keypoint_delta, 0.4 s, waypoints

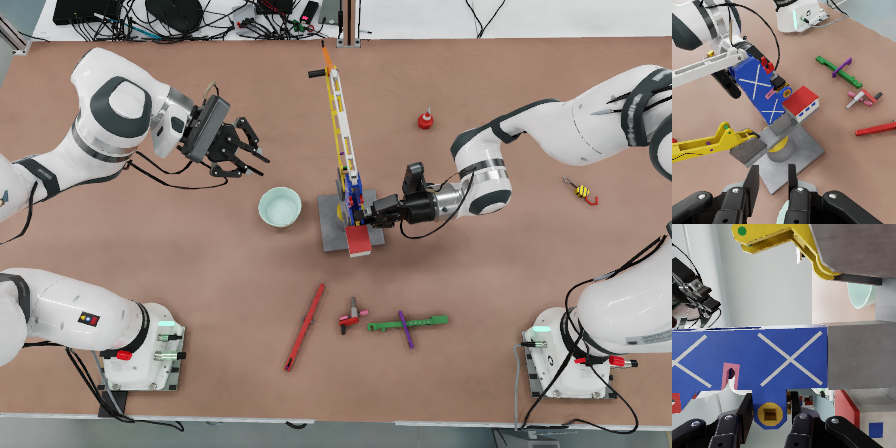R 32 869 368, -98 0 -19, 0 100 -2, 35. L -181 744 440, 71 69 -16, -44 26 -86, 28. Camera 1060, -2 93 38, 100 3 0

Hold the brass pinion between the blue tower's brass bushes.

R500499498500535499500465500 L500500500498501496502498504
